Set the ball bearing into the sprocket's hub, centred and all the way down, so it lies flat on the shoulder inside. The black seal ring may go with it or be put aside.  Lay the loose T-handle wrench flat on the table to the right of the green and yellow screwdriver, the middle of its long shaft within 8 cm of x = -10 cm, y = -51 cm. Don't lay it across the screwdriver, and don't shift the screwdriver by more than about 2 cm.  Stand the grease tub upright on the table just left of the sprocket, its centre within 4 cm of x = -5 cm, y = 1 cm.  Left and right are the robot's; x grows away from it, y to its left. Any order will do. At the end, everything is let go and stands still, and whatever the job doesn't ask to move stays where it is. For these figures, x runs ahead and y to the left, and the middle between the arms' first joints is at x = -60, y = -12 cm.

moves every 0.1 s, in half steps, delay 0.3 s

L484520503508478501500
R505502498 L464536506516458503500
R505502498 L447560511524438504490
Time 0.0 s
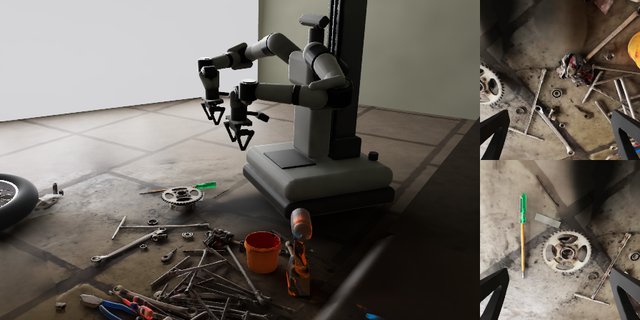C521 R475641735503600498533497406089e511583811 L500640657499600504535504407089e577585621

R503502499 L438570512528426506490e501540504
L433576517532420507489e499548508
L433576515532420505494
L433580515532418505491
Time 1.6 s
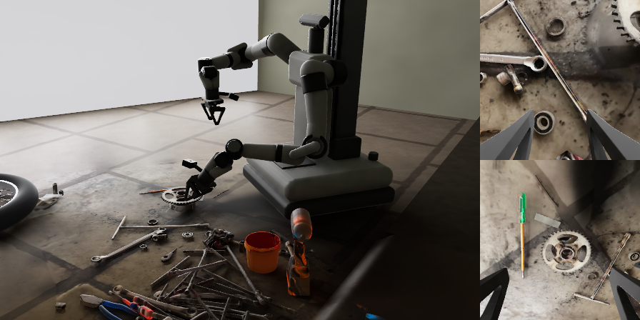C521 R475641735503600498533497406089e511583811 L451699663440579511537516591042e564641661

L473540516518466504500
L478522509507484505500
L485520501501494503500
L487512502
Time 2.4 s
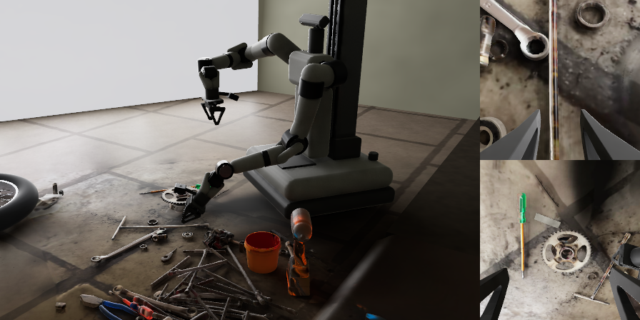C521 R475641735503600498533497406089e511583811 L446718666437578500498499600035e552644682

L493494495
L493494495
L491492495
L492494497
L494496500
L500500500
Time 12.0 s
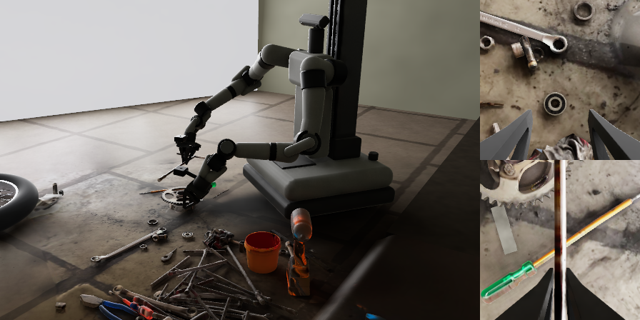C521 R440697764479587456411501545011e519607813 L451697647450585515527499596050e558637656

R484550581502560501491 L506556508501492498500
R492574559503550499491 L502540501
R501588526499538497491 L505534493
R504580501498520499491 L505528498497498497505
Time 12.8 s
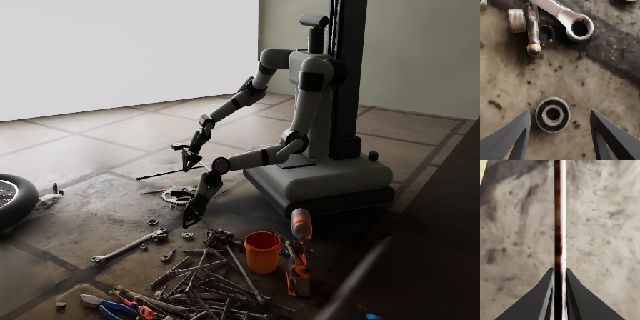C521 R437718785460589477451500587011e522620808 L451715650451587507511498599054e550639667

R491514501 L500502494
R492504497 L501500492
R491498501 L501500492
R490494503 L501502492
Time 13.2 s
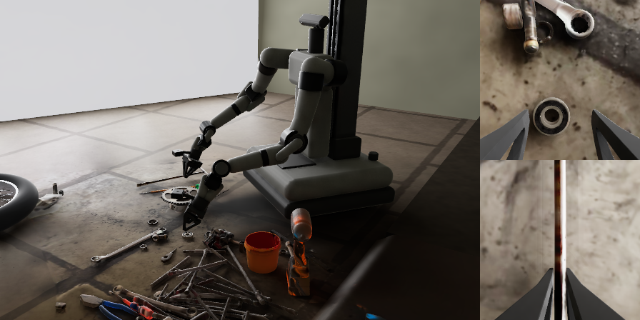C521 R437724786460589478451500587011e522624804 L451716649451587507511498599055e550638667

R490492505 L503502492
R490494505 L502500494
R492494506
R492494504 L503502497
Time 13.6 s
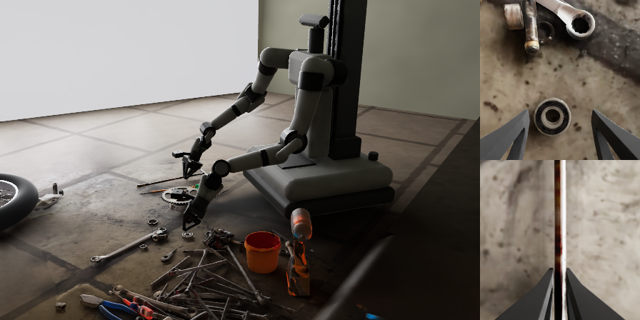C521 R437725785460589477451500587011e522625804 L451716649451587507511498599055e550638667

R496496505
hold
hold
hold
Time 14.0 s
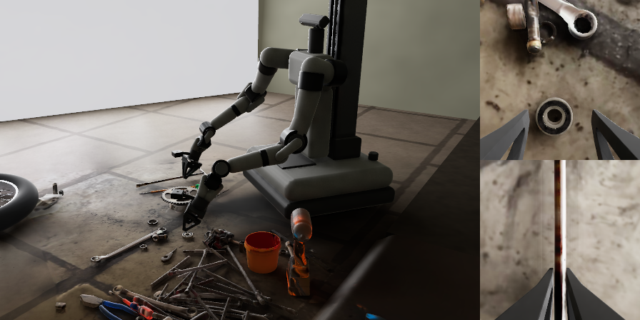C521 R436724785459588477451500587011e521625803 L451716649451587506511499599055e549638667

R500504500 L501514496
R500508500 L503524492
R499506502500500500527 L505532491
R499502497500500500527 L497524497
R498500499500500500521 L491512501
R505504498 L490506503
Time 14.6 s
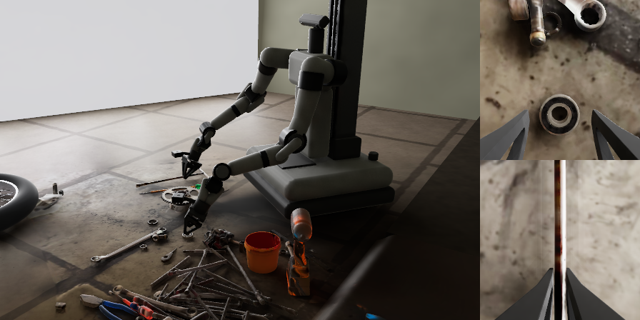C521 R436725786459588477451500587013e521625803 L452720647451587506510499599055e548637667

R510508497 L493502502
R511510498
R509508499 L496496501
R507506498 L496496501
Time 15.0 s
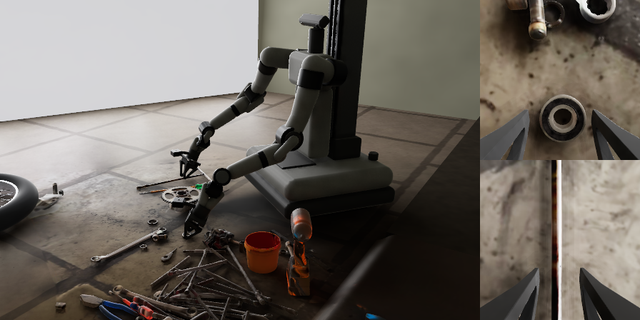C521 R434723786458588477451499587035e521625803 L452724646451587506510499599055e546636668

R505504498 L496498501
R503502499
hold
hold
hold
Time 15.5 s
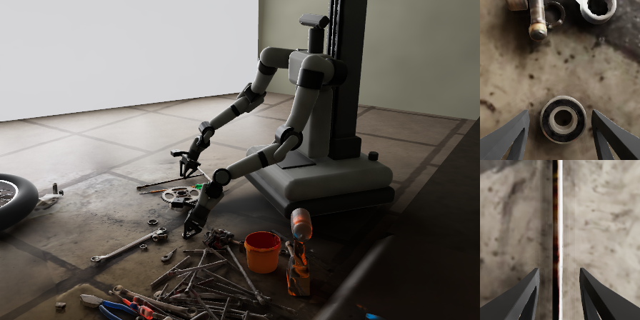C521 R434724786458588477451499587035e521625803 L451724646451587506511499599055e545635668

L502500501500500500460
L502500501500500500460
L502502501501500498460
L500500500500500500461
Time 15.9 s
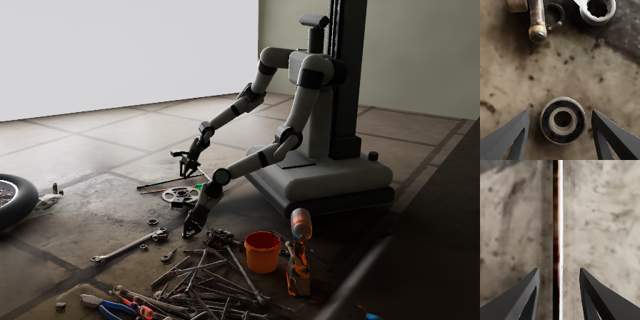C521 R434724786458588477451500587035e521625803 L451724646451587506511499599048e545635668

L500500500500500500461
L502502501500500500461
R502480501 L502484501
R502460501 L500468500
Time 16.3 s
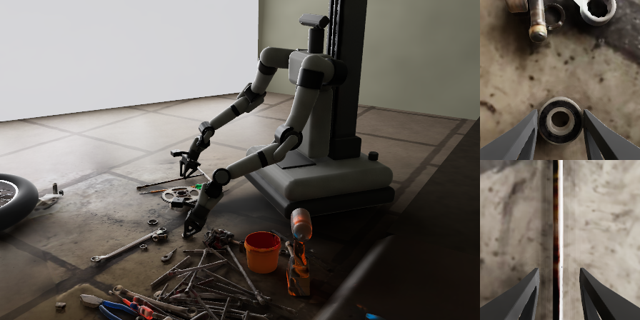C521 R434724786458588477451500587035e521624804 L451723646451587506511499599039e546636668

R501432504 L497446501
R504420518 L504438501
R518406521 L502424524501510498490
R529400525 L499416546499520496490
R532404530 L489436579499528496490
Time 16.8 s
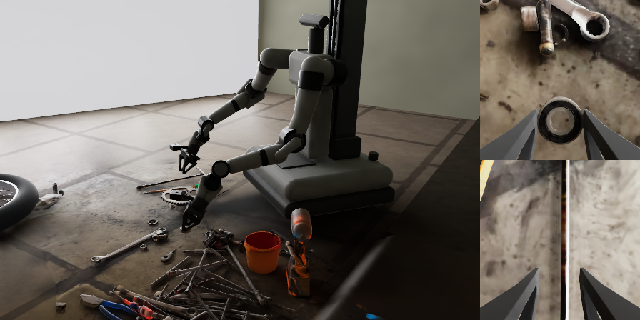C521 R434714783458587475450501587035e522619809 L450714646450587504509501600039e549637667

R533416533506502500500 L486466599500530494490
R532442528 L481482608500530494490
R527454525 L479490607499530496490
R515476518 L476490615499530496490
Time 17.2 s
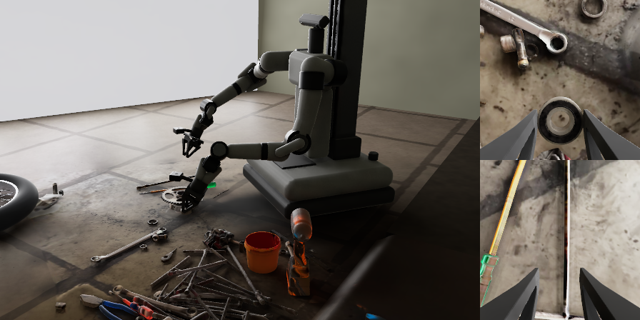C521 R441692785458587475450501587035e525601821 L450702660455589511526501596039e551637664

R504492512 L480494616500530494490
R504506506 L476492615499530496490
R503504503 L474488616499532496490
R503504503 L475490614501524498490
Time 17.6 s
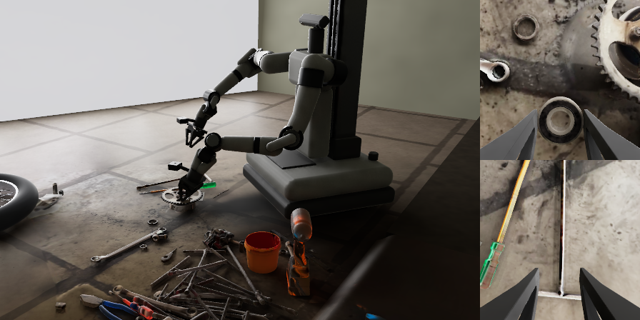C521 R443685788458587476449499586035e525589824 L447701682463591519545500589039e545633668

R504504501 L474490610502514501490
R502502501 L481500591502506501490
L485508573
L490514545
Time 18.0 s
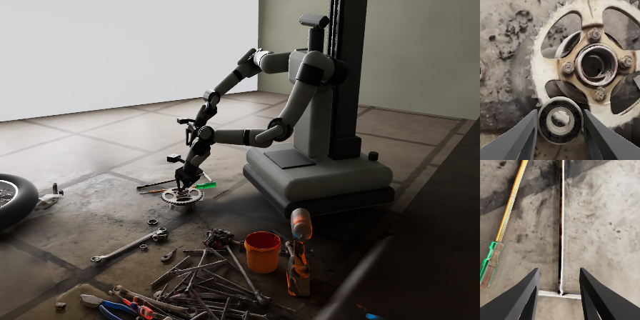C521 R443685789458588477450498587035e525589824 L443701704469592524559498581039e537628676

L493518525
L497520509
L501520504
L498508506
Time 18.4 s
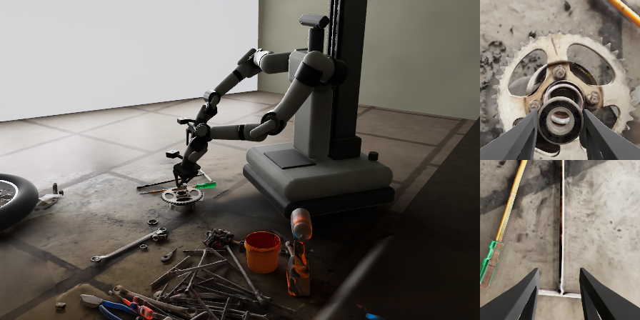C521 R443685789458588477450499587035e525589824 L440703714468591524560500580039e532626684

L498500506
L497496503
hold
hold
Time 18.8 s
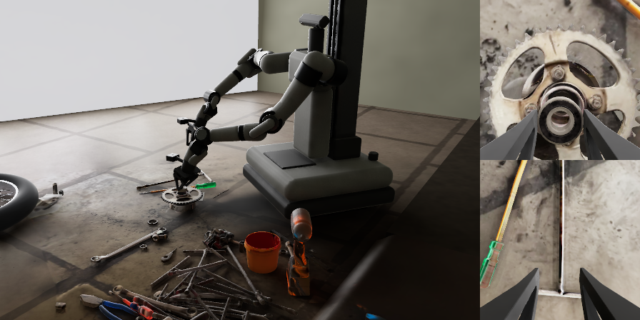C521 R443685789458588477450499587035e525589824 L440705714469592524560499580039e531625686

L501508504
L501514504
L500512506
L499508504
L497504503
L497504503
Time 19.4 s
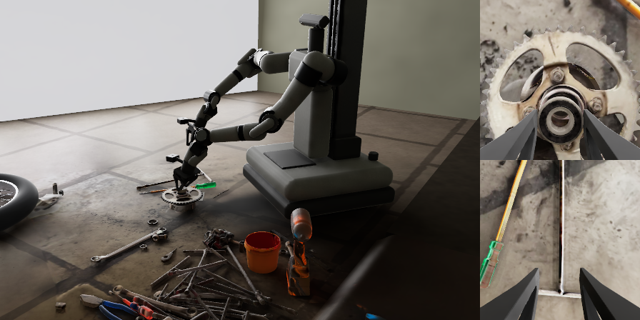C521 R443685789458588477450499587035e525589824 L440707714468592524560499580039e531624687

L497502501
L497502503
L495500502
L495500502
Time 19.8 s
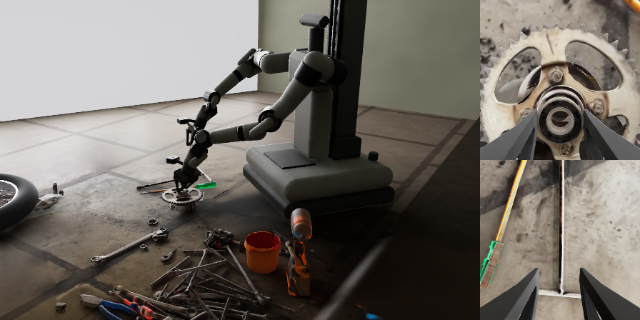C521 R443685789458588477450499587035e525589824 L440709714469592524560499580039e530624688

L497502503
L499504504
L501504504
hold
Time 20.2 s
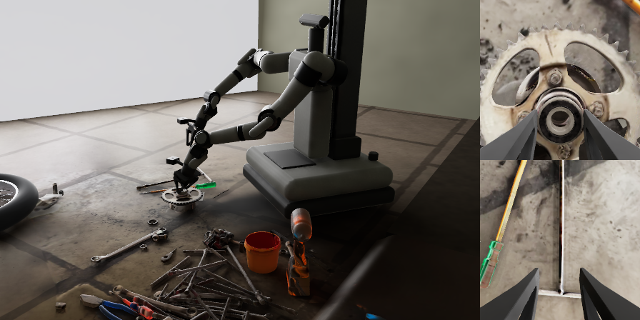C521 R443685789458588477450499587035e525589824 L440710715468592525560499580039e529623689

hold
hold
hold
L499498502500500500514
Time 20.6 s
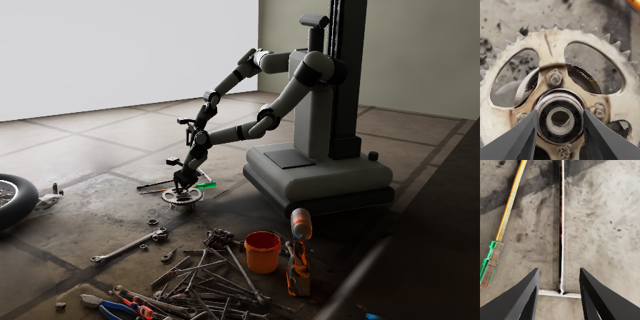C521 R443685789458588477450499587035e525589824 L440710715468592524560499580039e529622689

L499500502500500500509
L500498500500500500508
L499498497
hold
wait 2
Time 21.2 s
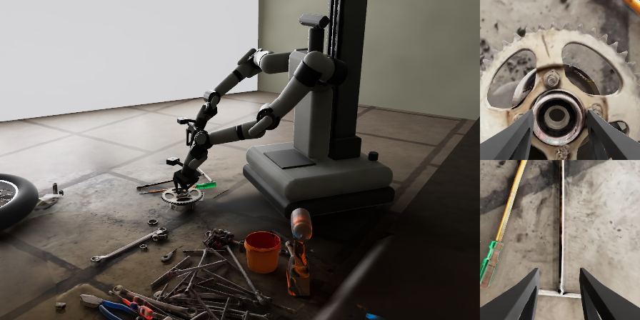C521 R443685789458588477450499587035e525589824 L440710716469592525560499580047e529622689

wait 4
L502480501
L504460499
L508434490
L516422478
L540430453497504497500
L556442431493510495500
